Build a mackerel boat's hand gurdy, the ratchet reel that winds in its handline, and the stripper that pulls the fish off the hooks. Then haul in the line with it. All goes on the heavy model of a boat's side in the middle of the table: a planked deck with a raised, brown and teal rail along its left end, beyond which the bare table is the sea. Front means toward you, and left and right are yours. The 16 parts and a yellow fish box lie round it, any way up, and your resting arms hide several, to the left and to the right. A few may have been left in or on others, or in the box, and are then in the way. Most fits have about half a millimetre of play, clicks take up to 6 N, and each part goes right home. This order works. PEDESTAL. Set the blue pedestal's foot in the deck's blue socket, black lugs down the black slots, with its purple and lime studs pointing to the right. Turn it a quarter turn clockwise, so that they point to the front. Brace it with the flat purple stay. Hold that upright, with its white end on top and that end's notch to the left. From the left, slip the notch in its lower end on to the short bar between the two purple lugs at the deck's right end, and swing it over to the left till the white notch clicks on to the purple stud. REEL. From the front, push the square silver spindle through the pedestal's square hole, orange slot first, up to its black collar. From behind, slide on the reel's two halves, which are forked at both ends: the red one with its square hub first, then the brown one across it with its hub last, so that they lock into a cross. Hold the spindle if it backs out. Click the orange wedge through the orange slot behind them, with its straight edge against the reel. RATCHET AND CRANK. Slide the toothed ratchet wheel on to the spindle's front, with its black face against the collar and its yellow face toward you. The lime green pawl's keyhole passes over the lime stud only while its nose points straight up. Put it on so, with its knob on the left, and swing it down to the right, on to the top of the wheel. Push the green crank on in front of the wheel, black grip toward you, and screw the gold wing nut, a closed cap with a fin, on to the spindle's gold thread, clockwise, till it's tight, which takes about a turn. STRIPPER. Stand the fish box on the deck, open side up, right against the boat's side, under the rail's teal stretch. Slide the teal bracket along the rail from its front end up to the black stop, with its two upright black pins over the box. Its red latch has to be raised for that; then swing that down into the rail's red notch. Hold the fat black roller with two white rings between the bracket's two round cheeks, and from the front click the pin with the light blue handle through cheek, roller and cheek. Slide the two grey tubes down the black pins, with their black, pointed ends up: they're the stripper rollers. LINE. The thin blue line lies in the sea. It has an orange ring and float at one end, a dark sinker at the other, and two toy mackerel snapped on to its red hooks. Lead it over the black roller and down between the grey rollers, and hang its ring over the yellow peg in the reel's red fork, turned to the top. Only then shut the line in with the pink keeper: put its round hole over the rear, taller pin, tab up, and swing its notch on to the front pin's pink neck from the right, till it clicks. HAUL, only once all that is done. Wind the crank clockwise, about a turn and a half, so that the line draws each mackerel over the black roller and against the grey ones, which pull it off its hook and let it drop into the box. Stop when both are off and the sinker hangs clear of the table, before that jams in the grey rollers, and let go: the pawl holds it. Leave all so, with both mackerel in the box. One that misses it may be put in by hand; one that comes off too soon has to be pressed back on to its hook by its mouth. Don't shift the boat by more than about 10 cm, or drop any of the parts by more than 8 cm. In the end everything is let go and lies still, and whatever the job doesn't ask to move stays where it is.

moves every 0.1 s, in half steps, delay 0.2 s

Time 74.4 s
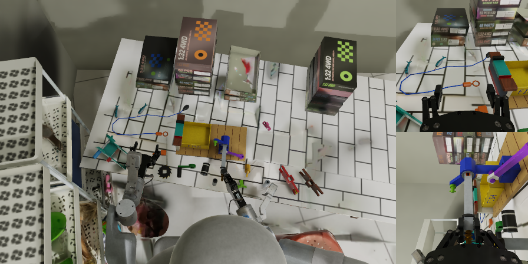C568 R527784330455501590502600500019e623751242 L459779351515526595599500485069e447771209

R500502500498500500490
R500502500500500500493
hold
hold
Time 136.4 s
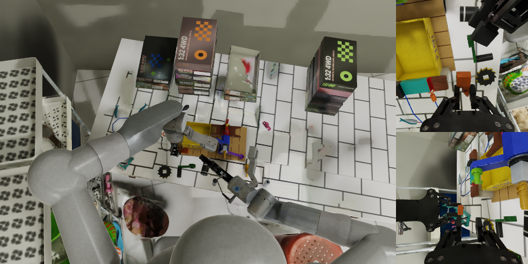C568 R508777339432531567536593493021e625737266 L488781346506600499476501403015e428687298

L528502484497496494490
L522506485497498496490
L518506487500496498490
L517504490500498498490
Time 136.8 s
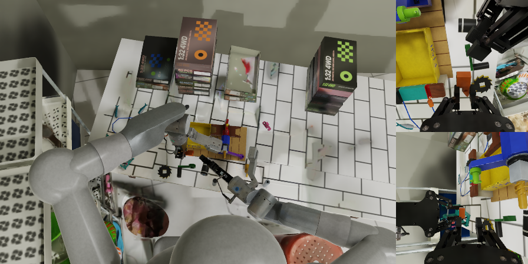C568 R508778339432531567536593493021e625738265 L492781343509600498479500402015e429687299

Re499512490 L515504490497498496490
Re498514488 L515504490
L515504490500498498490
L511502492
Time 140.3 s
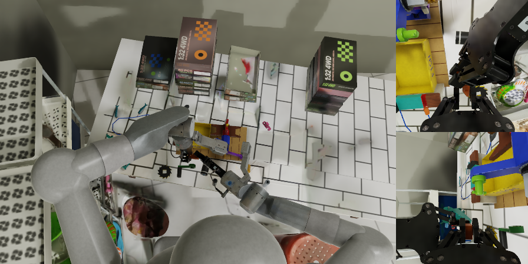C568 R503780344432530567535593494010e619744267 L497782340512599498481500402020e429688299

hold
hold
L480478505500498502511
L461454509501498504511
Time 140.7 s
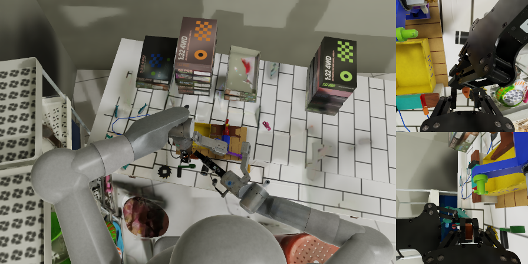C568 R503780344432530567535594494010e619744267 L497782340511599498482500402024e429688299

L465462513501498504507
R512484515498498486490 L455478514502490512512
R522464529497498474490 L435488515501484522511
R516454530501498480490 L448490515502486518508
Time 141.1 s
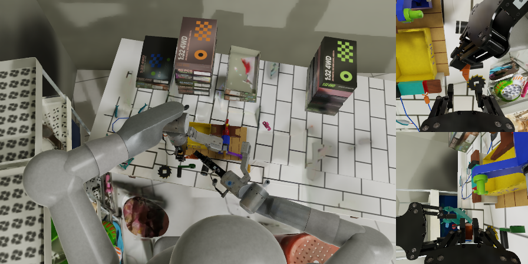C568 R503780344433532567537593493010e619744267 L491776341509600498484499401035e427684297

R516454528499498480490 L450490515502486518500
R522456529496496472490e497478525 L436490517501482524500
R516452530501498480490e494486519 L446490515503486520500
R514456530499498480490 L446492515502486518521e520470497
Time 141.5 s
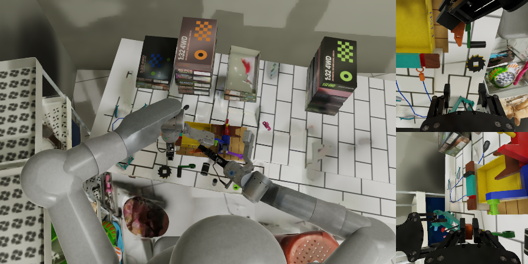C568 R508774350439546564553584490010e620738272 L480775344495600498495498400044e428681296

R518460528494496473490 L433490515501482522521e524470497
R516454532499498480490 L444488518503486522515
R517460534501498478490e482486529 L477494509501494510500
R525468537496496468490e473486536 L494498503
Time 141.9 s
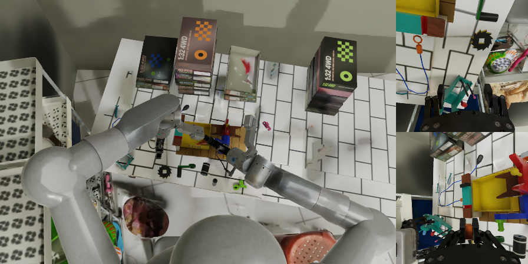C568 R512767356447557562567574489011e618733278 L468773347482598498506499400063e431676296

R526464545497496466490
R526470545497496466490
R526482543495496464490
R526490545495498464490
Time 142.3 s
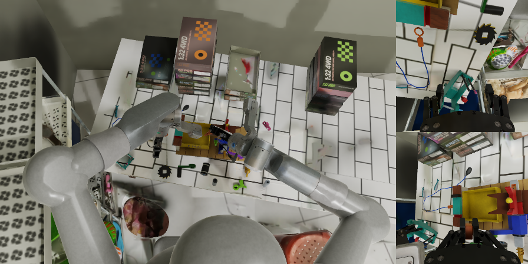C568 R518762363460570559582556489011e613728285 L466773347479598498508500400065e432676296

R526500545495498464490e457476538
R528508543495496464490e456478534
R526514541495496466490 Le508490499
R528516541495496466490 Le508490499
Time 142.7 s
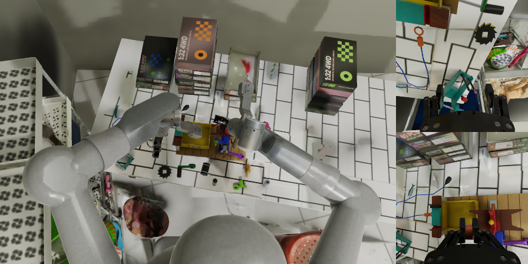C568 R524761371478581555594533489011e605722293 L466773347479598498508500400065e432675296

R515510524497498478490
R513508520500498482490
R515514520497498480490
R515514520497498480490e474472516
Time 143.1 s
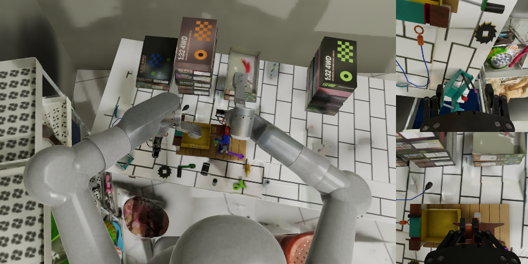C568 R529764378493585552599514490011e598718298 L466772347478598498508500400065e433674296

R508508515498498486490e482472513
R505506507499500492490
R500512500
R500516498500498498490
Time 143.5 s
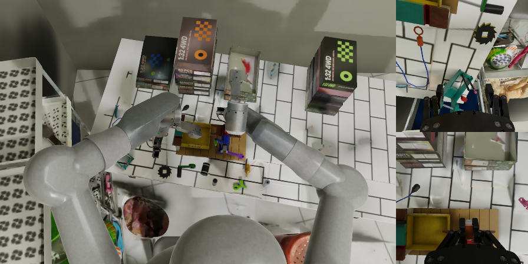C568 R532767381502586551600503491011e594714300 L466773347479598498508499400065e433674296

R502518498
R503518496499500496490
R503516496e498490502
R500510498e498488502
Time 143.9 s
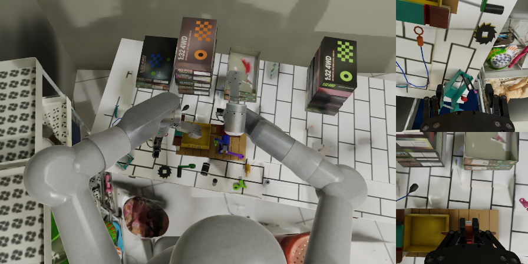C568 R532769381503586551600501491011e594715300 L466773347479598498508500400065e433674296

hold
hold
hold
hold
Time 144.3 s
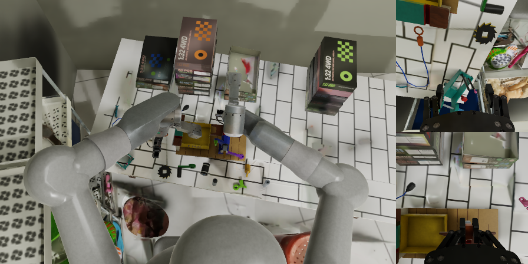C568 R532771381504586551600500491011e594714301 L466773347479598498508500400065e433674296

R500502498
R500506498
R500508498
R499512496
R500512498
R500514498
R500508498
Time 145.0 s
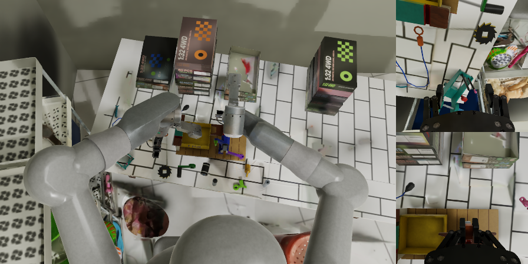C568 R532772381504586551600500491011e594714300 L466773347479598498508500400065e433674296

R502506498
hold
hold
R499510496
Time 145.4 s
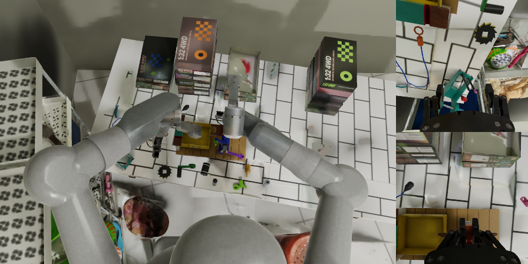C568 R532773380504586551600500491011e594715300 L466773347479598498508500400065e433674296

R499518494
R499516494
R501518494
R499518496
R501518496
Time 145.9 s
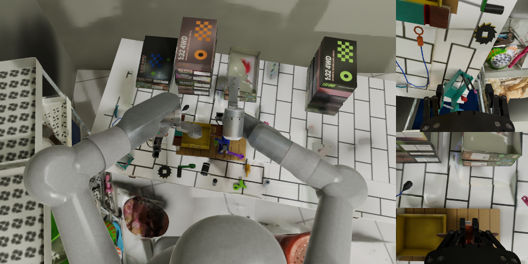C568 R532775380504586551600500491011e594716300 L466773347479598498508500400065e433674296

R501518496
R502520498
R502516498
R502510498
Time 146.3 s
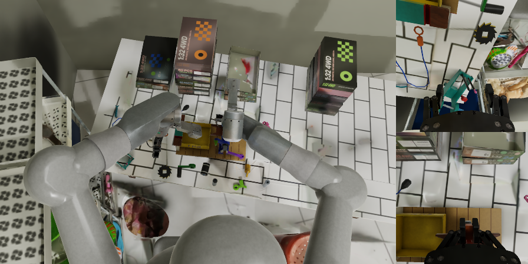C568 R532778379504586551600500491011e594717300 L466773347479598498508500400065e433674296

R500506498
R502506498
R502506498e502494500
R502506498
R502504498
